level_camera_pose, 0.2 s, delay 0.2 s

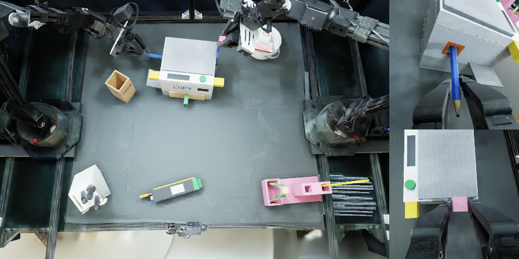R 82 703 449, -64 77 7, 11 0 99, 18. L -158 831 478, 85 41 -32, -11 -46 -88, 10. Camera 906, 0 97 25, 100 0 0
R521676362436577507511500599018 L460708369585541468489454412010

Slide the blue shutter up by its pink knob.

R521676362436577507511500599000 L464708369585541469490454412000
